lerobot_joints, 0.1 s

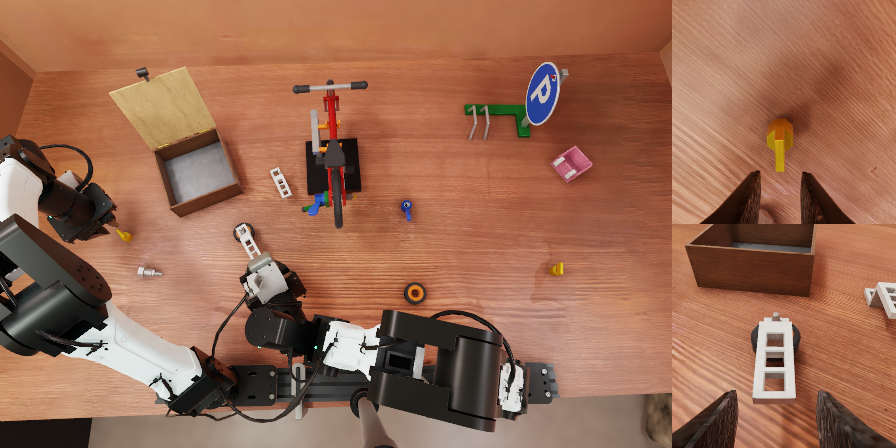R joints 77 120 51 41 42 20, 221 183 66, 81 48 -34, 51 -86 0, 40. L joints 39 118 90 -62 0 -4, 303 494 72, 1 0 -100, 68 -73 1, 22. Camera 60 23 786, 32 2 -95, -1 -100 -2
{"right_j1.pos": 77.3, "right_j2.pos": 120.3, "right_j3.pos": 51.4, "right_j4.pos": 40.5, "right_j5.pos": 42.4, "right_j6.pos": 20.1, "right_grip.pos": 43, "left_j1.pos": 38.8, "left_j2.pos": 118.4, "left_j3.pos": 89.9, "left_j4.pos": -61.6, "left_j5.pos": 0.4, "left_j6.pos": -4.0, "left_grip.pos": 24}

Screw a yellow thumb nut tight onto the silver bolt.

{"right_j1.pos": 75.0, "right_j2.pos": 123.0, "right_j3.pos": 54.6, "right_j4.pos": 39.9, "right_j5.pos": 39.8, "right_j6.pos": 19.6, "right_grip.pos": 44, "left_j1.pos": 38.8, "left_j2.pos": 119.9, "left_j3.pos": 84.8, "left_j4.pos": -56.6, "left_j5.pos": -0.1, "left_j6.pos": -5.6, "left_grip.pos": 24}
